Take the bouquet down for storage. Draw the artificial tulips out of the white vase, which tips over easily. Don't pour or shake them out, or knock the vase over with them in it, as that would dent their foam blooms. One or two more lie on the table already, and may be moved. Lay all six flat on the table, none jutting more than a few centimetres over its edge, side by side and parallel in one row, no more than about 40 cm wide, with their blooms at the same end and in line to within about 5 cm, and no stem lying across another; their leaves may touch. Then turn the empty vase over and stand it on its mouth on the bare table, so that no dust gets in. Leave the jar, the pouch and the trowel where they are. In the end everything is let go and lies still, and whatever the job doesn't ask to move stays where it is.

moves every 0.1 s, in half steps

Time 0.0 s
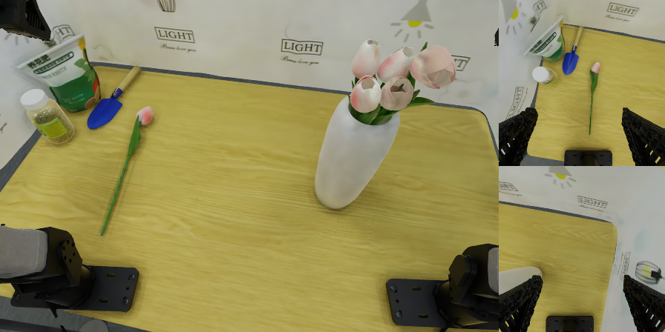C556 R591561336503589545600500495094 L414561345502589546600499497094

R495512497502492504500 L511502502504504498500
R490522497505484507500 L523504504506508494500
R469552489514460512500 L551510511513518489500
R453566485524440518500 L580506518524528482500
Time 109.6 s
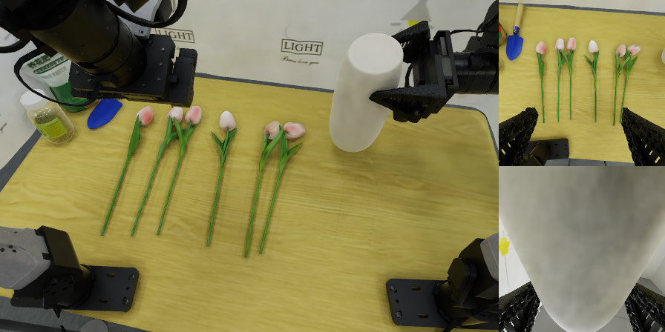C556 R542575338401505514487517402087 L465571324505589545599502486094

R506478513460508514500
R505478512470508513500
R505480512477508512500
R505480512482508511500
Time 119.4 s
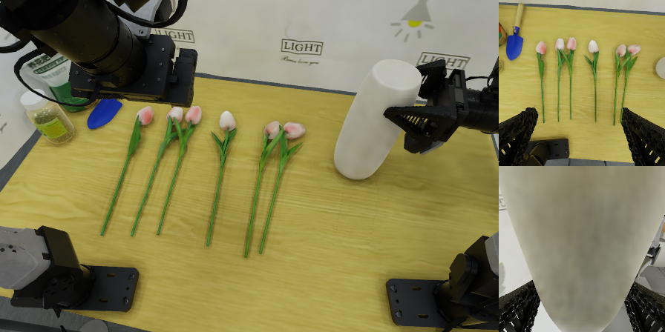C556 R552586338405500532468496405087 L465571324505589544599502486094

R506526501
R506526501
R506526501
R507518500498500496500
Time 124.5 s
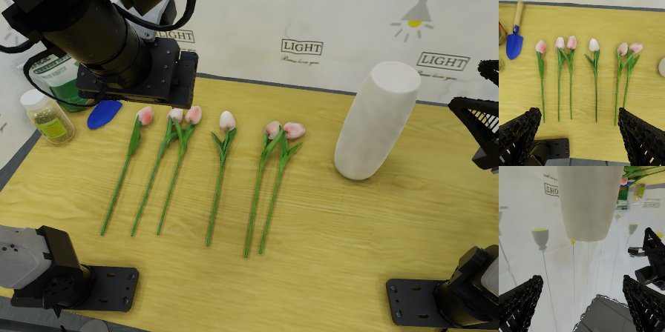C556 R569569325428507569431499428093 L466574325502591542599504486084

R503524499489500487500 L571592509472506512484
R503520499492500491500 L597614507465506510484
R501516498493500492500 L614622506460506505484
R501514498492500493500 L625620503460504498484
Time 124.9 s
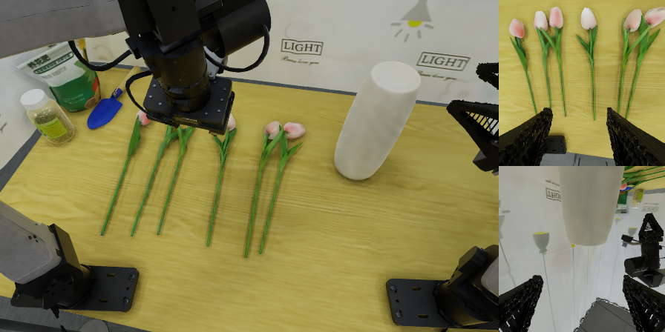C556 R569570325428510569431499428093 L477593326490597523597514481058

R501514498492500493500 L631610504462500490484
R501512498494500494500 L637602507469498482484
R501512498494500494500 L637600507474496478484
R501512498494500494500 L605596505480496479485
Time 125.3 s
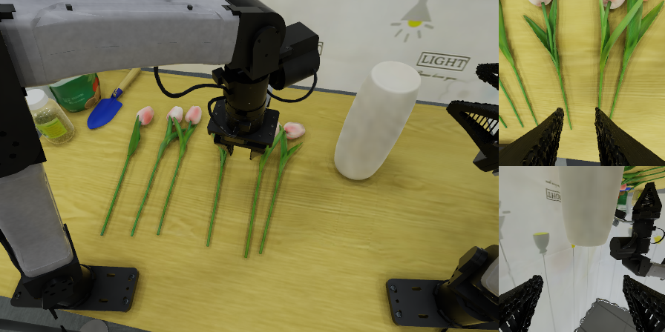C556 R569571325428510569431499428093 L492611327490599507597511479037

R501512498494500494500 L580592505489496480491
R501512498494500494500 L554578503496496484500
R501512498494500494500 L535576499498496487500
R501512498494500494500 L524574498498496492500
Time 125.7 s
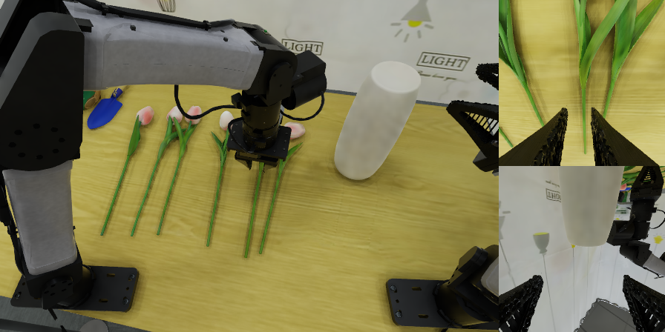C556 R569571325428510569431499428093 L499625328495600503598505479028

R501512498494500494500 L521570496498496492500
R501510498494500494500 L520556498498498492500
R501506498 L520544498500498493500
L519532499500498493500
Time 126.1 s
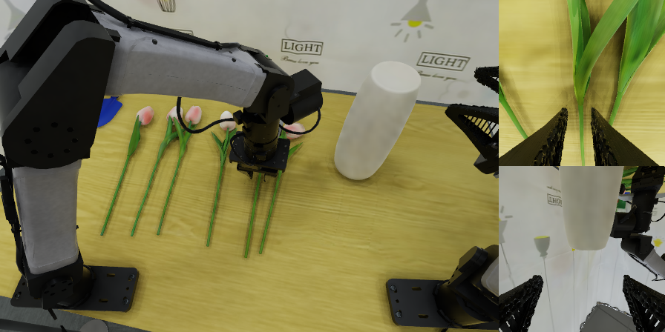C556 R569572325428513568431499428093 L500633328497600503598504479028

L515526497499498495500
L512520495
R498498499 L510516494
R498496499 L507514492
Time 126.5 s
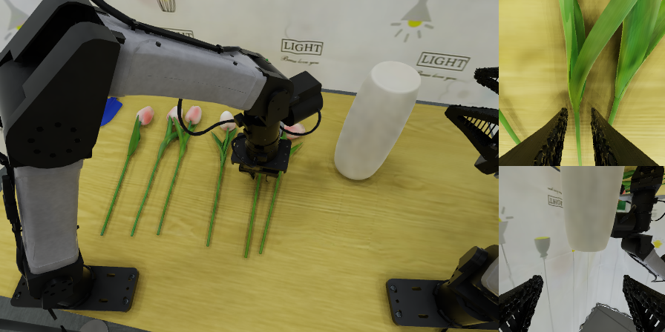C556 R570573325428514568431500428093 L501634329498600504598503479028

R498496499 L505514491
R498496499 L505514491
R498496499 L505514491
R498496499 L505514491
R498496499 L505514491
R498496499 L505512491
R498496499 L504508493
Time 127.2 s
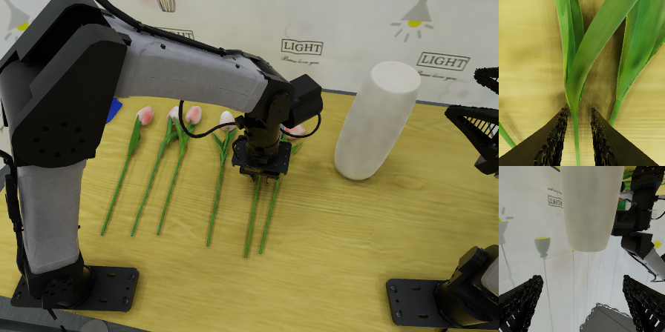C556 R570573325428514568431500428093 L501635329498600503598502480028

R498496499 L503502495
R498496499 L505500496
R498496499 L505502496
R498496499 L503502495
R498496499 L502502497
R498496499 L502502497
R498496499 L502502497
R498496499 L502502497
R498496499 L502502497
R498496499 L502500497
R498496499 L502500497
R498496499 L502500497
R498496499 L502500497
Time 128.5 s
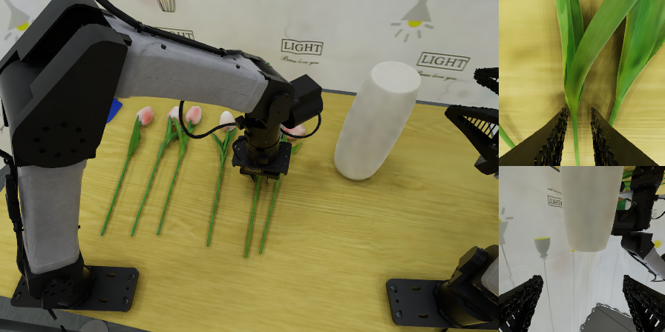C556 R569573325428514568431499428093 L501636328498600503598502480028

R498496499 L502500497
L502502497
hold
hold
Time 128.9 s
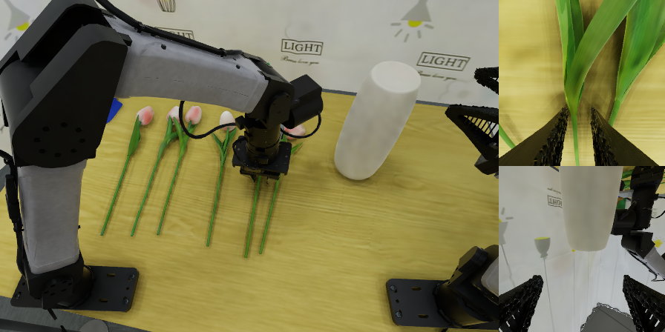C556 R569572324428514568431499428093 L501636328498600503598502480028

L502500497498500499492
L502498497498500499492
L497492498500500500485
L491486504499498502487
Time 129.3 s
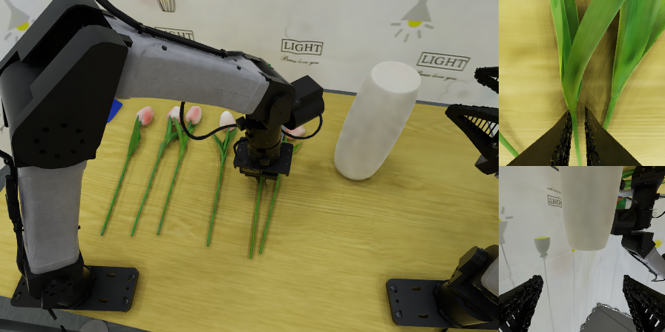C556 R569572324429514568431499428093 L502636327499600502598501480011

L480480507501496503490
L469472510501494503493
L455472514501492503495
L446470513501492503500
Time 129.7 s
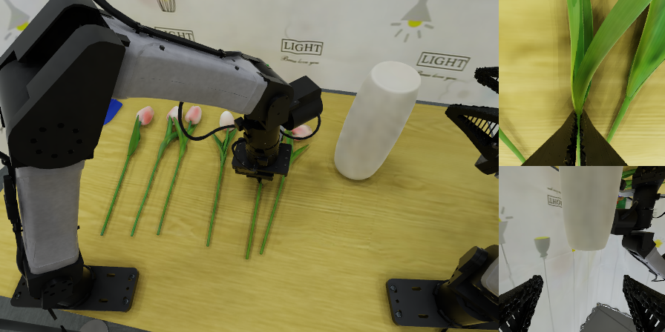C556 R569572324429514568431499428093 L501636327499600501598501481004

L439472518502490501500
L441474522503490499500
L450480522503492499497
L458488522505494499497
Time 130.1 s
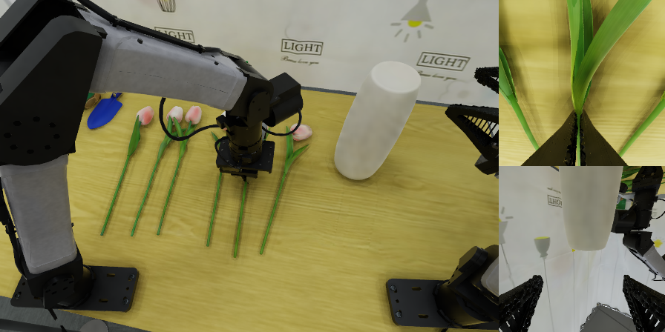C556 R569572324429514568431499428093 L493636328498600500599502487004

L468490519
L470494515
L475494516
L476494514
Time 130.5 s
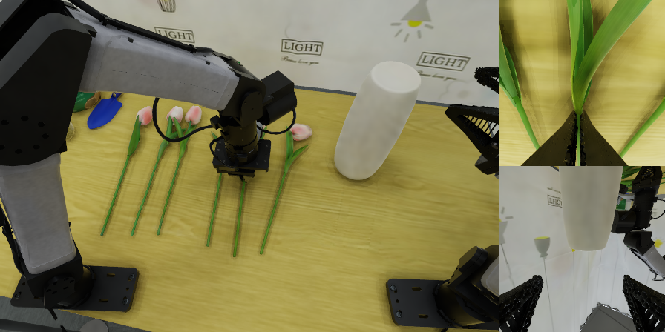C556 R569572324429514568431499428093 L493636329501600500599499488004

L476494514
L476494514
L476494514502500504523
L476494514502500504523
L474494513501500505517
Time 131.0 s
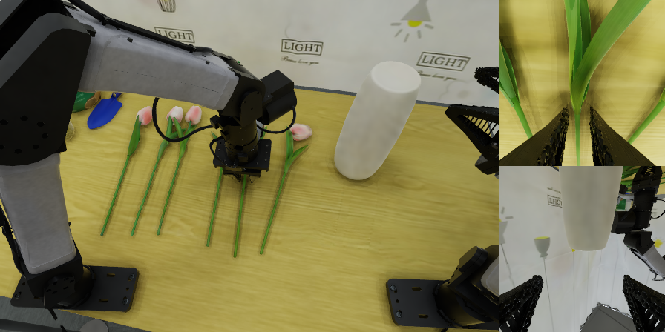C556 R569572324429514568431499428093 L493635329502600500599498488026

L472494512503500506500
L472494512503502506500
L472494512503500506500
L472494512503500506500
L472494512503500506500
L472482512503502506500
L472470512503502506500
L480442511503502506500
L488414509503504506500
L521404507504512505500
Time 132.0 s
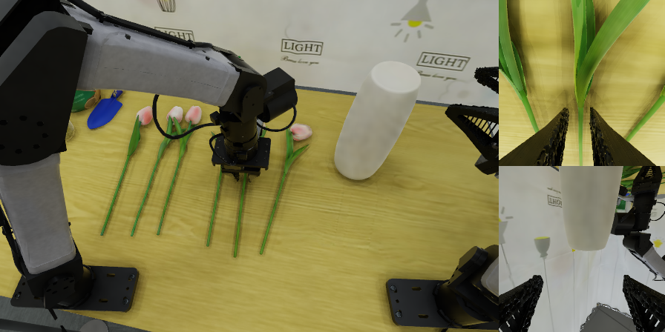C556 R569572324429514568431499428093 L493632329500600499599500488026

L553408505506520501500
L566438494505526503500
L568476482501528510500
L545518482498522515500
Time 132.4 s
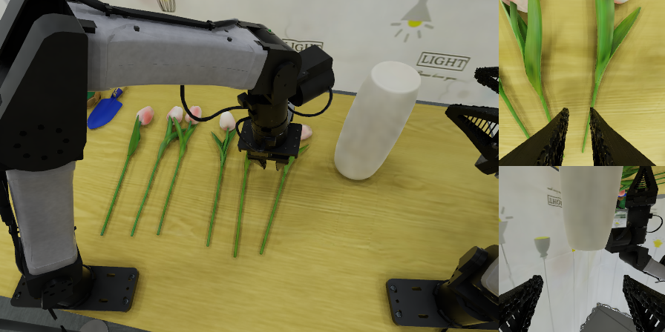C556 R569572324429514568431499428093 L508625328504600502597496478026

L531536490499514513500
L509536501501508510500
L505532512504504505500
L506524517506504501500
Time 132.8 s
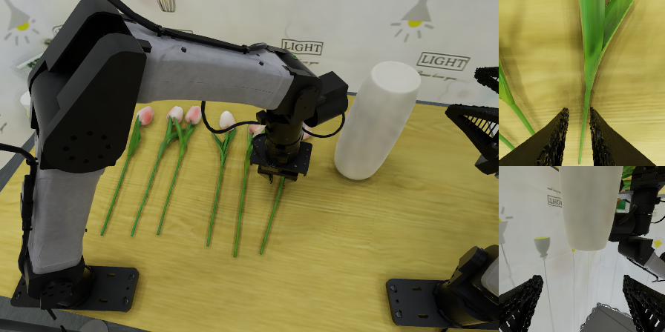C556 R569572324429514568431499428093 L510632325499600499597501474026

L505522519507504500500
L500520516506502501500
L496516514506502501500
L496506514506504501500
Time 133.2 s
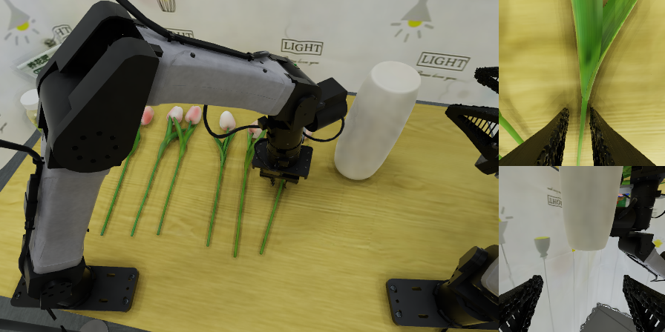C556 R569572324429514568431499428093 L511636326500600499597500474026

L496500514506504501500
L495500513505502503500
L495500513505502503500
L495498513505502503500
L496498514506504501500
L496500514506504501500
L496500514506504501500
L498498508505502503492
L500496500505502503492
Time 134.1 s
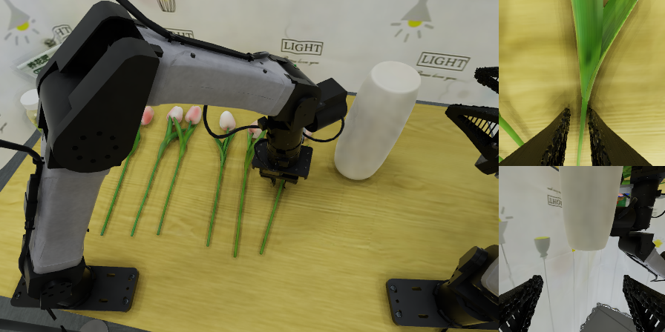C556 R569572324429514568431499428093 L511636326500600499597500474021

L499490502505502503486
L495486504505500503488
L483482513505490503490
L475476520505480503494
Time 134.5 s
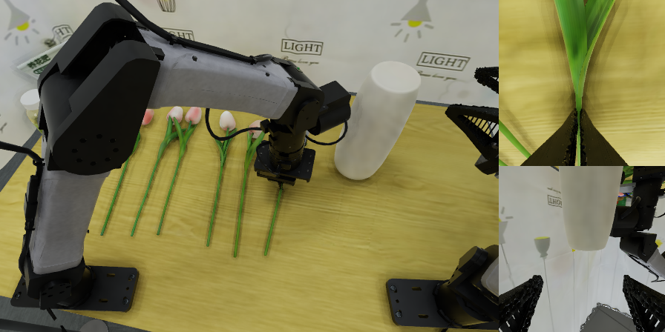C556 R569572324429514568431499428093 L512636324500600499596500474005

L467482521505476503500
L463488520505472503500
L466492520505476503500
L472494521505482503497
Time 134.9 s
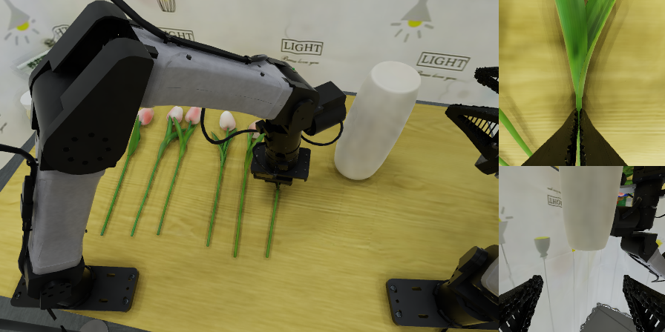C556 R569572324429514568431499428093 L510636324500600499598500481004

L478494522505488503497
L479494520505488503497
L479494520505488503497
L479494520505490503497
L479494520505490503523
